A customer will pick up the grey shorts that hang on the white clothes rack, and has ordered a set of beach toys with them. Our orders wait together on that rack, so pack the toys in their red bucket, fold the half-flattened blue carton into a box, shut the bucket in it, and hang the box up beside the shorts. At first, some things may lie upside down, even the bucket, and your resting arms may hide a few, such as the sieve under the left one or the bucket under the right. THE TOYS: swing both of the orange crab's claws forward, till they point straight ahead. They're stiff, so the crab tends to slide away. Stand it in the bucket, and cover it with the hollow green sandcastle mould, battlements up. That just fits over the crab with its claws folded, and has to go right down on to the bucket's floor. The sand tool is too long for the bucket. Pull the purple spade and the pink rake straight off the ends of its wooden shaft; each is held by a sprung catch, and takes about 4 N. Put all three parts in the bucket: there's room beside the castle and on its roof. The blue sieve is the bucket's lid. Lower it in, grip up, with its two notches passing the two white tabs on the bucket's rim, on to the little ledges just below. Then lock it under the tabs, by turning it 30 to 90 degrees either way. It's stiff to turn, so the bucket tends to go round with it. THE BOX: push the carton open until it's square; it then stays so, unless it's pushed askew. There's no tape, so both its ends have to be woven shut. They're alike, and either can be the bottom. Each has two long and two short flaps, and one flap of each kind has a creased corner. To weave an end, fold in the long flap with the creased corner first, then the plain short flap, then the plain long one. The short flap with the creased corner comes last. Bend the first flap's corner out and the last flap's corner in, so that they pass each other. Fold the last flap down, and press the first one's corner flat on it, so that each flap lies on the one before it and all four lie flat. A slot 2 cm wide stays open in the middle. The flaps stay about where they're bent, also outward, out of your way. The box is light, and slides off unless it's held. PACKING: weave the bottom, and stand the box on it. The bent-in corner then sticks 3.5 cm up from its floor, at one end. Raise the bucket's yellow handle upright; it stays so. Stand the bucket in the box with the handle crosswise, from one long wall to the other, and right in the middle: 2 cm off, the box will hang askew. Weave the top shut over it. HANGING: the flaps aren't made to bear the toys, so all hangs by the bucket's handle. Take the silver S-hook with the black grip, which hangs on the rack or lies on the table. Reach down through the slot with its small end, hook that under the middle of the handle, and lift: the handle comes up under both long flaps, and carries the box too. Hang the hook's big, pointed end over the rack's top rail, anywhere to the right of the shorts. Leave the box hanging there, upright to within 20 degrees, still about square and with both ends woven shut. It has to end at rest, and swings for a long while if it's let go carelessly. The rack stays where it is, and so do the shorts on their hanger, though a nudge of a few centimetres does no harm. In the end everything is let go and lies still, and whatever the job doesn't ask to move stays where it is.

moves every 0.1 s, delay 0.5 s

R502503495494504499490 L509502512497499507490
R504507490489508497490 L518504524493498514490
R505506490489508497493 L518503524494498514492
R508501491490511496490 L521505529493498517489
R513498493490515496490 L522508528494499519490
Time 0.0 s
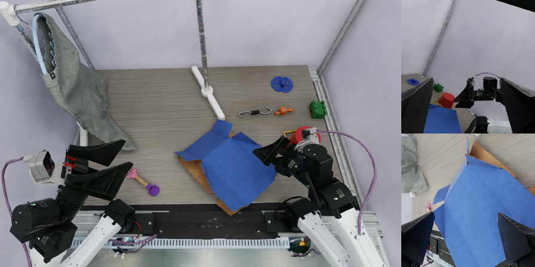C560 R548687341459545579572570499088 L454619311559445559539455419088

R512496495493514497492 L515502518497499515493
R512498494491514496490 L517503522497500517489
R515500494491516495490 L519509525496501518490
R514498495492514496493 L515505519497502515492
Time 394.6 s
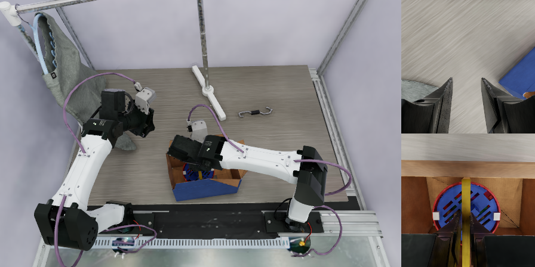C560 R493702341488583555599504516010 L450686371544565562582499443035

R511497500501501497491
R511497500501501497491
R511497500501501497491
R511497500501501497491
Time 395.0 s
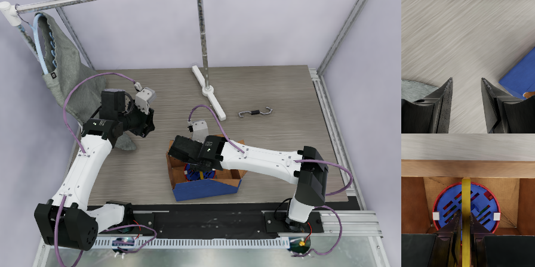C560 R494702341489582556599503516010 L450686371544565562582499443035

R510497500501501497491
R508499500501501497491
R506500501
R503502500
R502502500
R502501500
R501501500
R501502500
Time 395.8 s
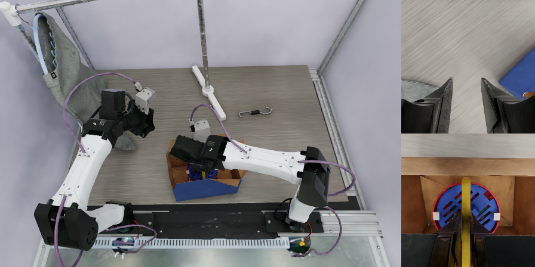C560 R496701341490582556599501515010 L450686371544565562582499443035

R501502500
R501501500
R499506501501500500491
R498510501
R497513501
R495513502
R493511502
R493512502
R494512502
R494512502
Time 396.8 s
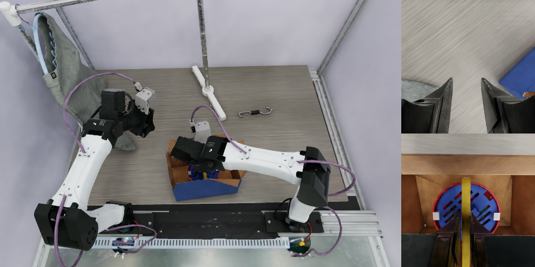C560 R497703341492582556599499515010 L450686371544565562582499443035

R495509502
R497508502
R496507502
R496508502
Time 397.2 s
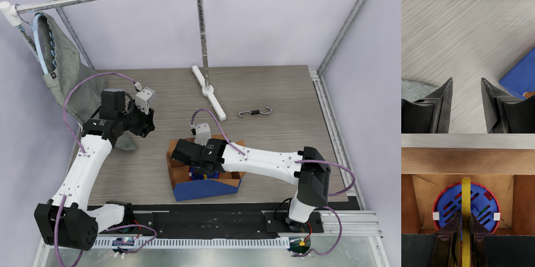C560 R497706341492582556599499515010 L450686371544565562582499443035

R496507502500501500527
R496508502500501500527
R496508502500501500525
R497508501
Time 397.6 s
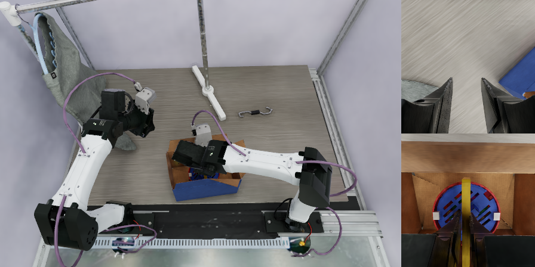C560 R497706341491582557599500515010 L450686371544565562582499443035

R498509500
R498509500
R498509500
R498509499
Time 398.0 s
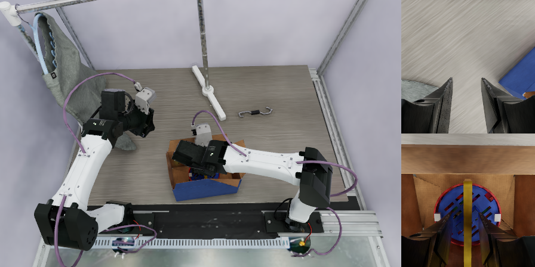C560 R497706341491581558599501515035 L450686371544565562582499443035

R498509499
R500500499498500498500
R501490498498500497500
R501482498498500497500
R500476499498500498500
R501477498498500497500
R504480498497500496500
R505470497497500495500
R504461497497500495500
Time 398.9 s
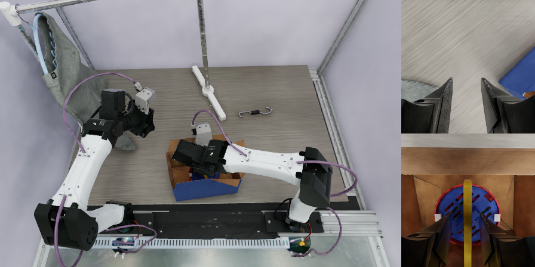C560 R497704341491581558599501515036 L450686371544565562582499443035

R503453498497500496500
R503456498497500495500
R505481498496500492500
R506503497495500489500
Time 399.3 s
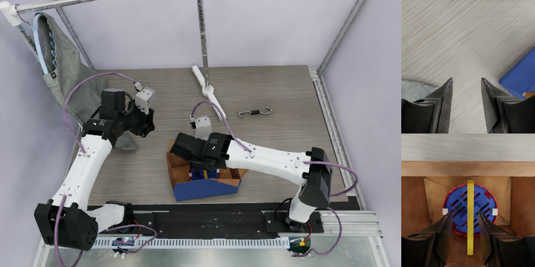C560 R496694342489580559599502515036 L450686371544565562582499443035

R506518497495500488500
R502520499495500490500
R498516500496500493500
R496513500497500495500
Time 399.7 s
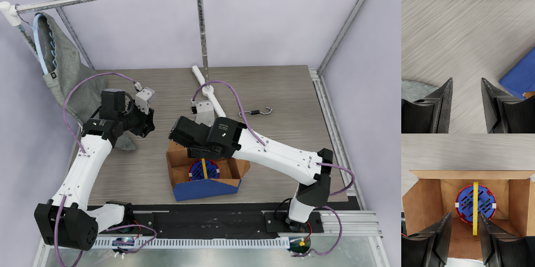C560 R495674342484578561598509515036 L450686371544565562582499443035

R495512501497500496500
R495512501497500496500
R495512501497500496500
R495512501497500496500
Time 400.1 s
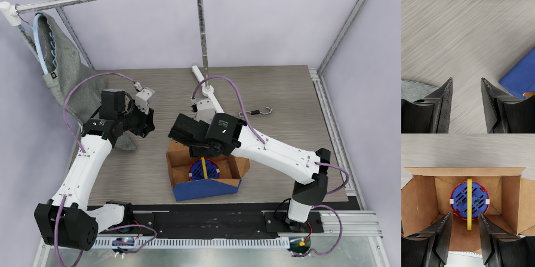C560 R497673341488580559599504515036 L450686371544565562582499443035

R495512501497500496500
R495512501497500496500
R495512501497500497500
R497509499498499498500
R498504498
R499501498
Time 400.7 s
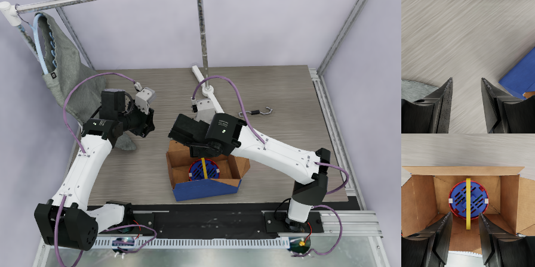C560 R497674341489580559599503515036 L450686371544565562582499443035

R499501498
hold
R499501498
R499501498
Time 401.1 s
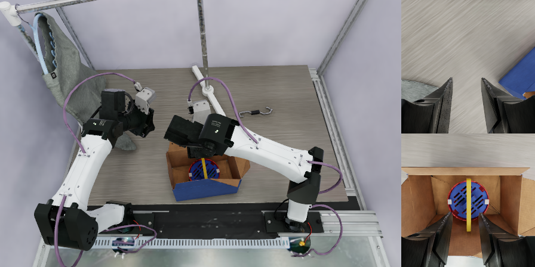C560 R496676342492581558599500515036 L450686371544565562582499443035

hold
R499501498
hold
R499501498
R499501498
R508506489498499503464
R517511480496498506464
R529514474496494510476
R532507472496489516500
R518499480498490517500
R513499481498489519500
R510505481497488519500
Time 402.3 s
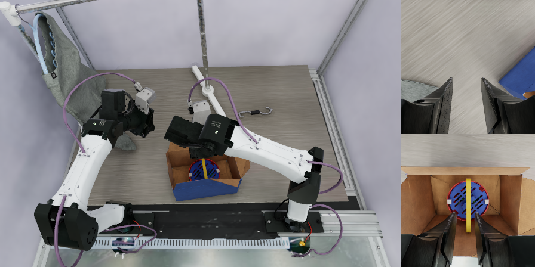C560 R498678341493582557599499515012 L450686371544565562582499443035

R520516476496487518500
R525512475496487520500
R524507475496491518500
R522509475495495513500
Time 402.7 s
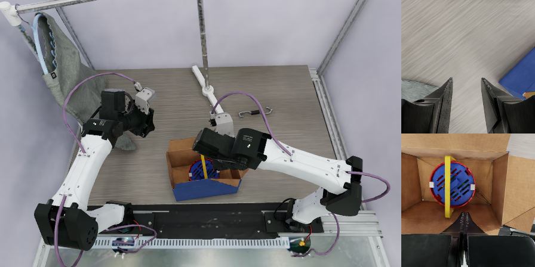C560 R510681333482582554598508521000 L450686371544565562582499443035

R517512478494497507500
R507509488496498504500
R499504496499498503500
R492507496500501503500
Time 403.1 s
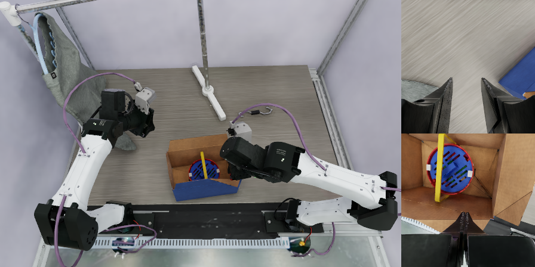C560 R520686326465580549593523529000 L450686371544565562582499443035

R488513492500502504500
R488518487500503504500
R490519486501503504500
R489518489501504504500
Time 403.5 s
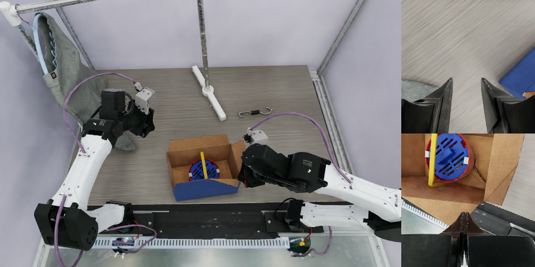C560 R526687322458577547590531530000 L450686371544565562582499443035

R487520492500504504500
R484523496499500502500
R483526499499497500500
R487518501499498500500
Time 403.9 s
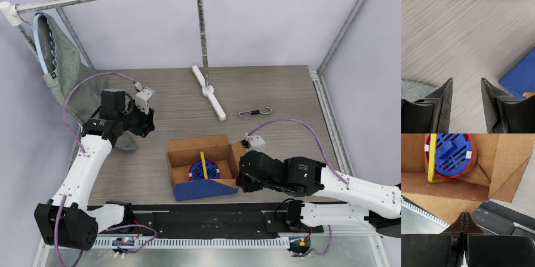C560 R525691319457578546590531531000 L450686371544565562582499443035

R491509501499500501500
R498489498499501502500
R504474496499503502500
R494465494500503502500
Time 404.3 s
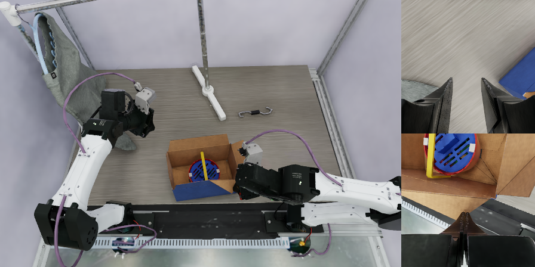C560 R523696316456577547590532531000 L450686371544565562582499443035

R481461493500503502500
R470471493
R465480494500503498500
R466485494501503498500
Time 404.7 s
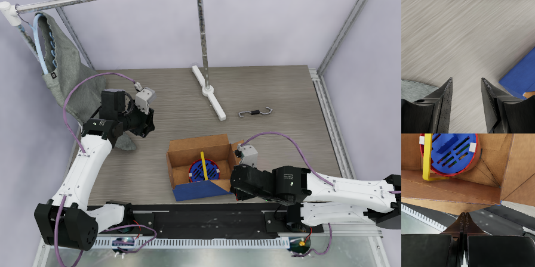C560 R521698316458578547590530531000 L450686371544565562582499443035

R470484494
R476481496501503502500
R480483498501502502500
R484489499
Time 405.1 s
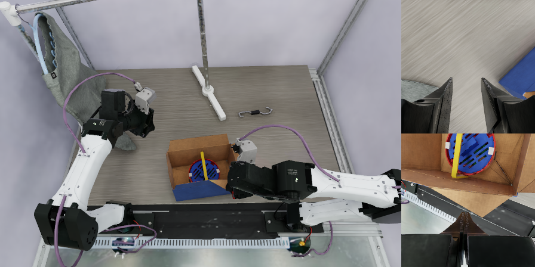C560 R513686313457577546590532530000 L450686371544565562582499443035

R486492498
R488493498501500501500
R489493498
R491493499
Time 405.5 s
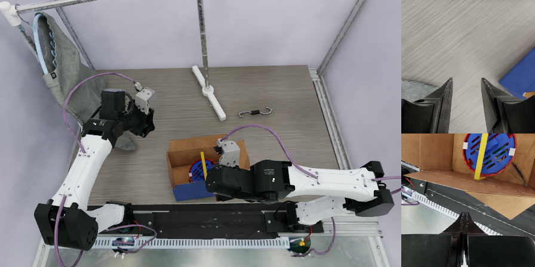C560 R505683311457578546590532530000 L450686371544565562582499443035

R490493498
R489493498501500501500
R492495499
R494495500
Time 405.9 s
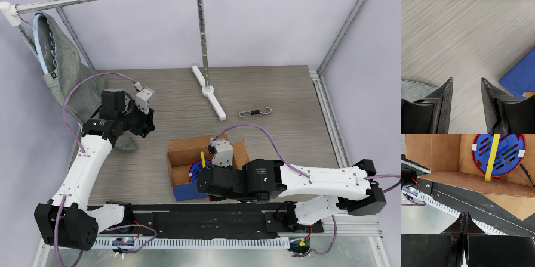C560 R500681310457578546590532530000 L450686371544565562582499443035

R497497500
R498496500
R498497500
R498497500
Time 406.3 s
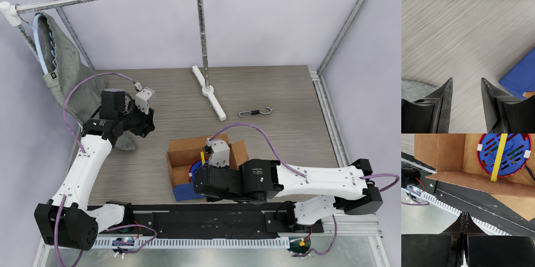C560 R498680309457578545590532531000 L450686371544565562582499443035

R498497501
R498497501
R498497501
R498497500
R498497500
R498497501
R498497501
R498497501
R498497501
R498498501
R498498501
R499499501
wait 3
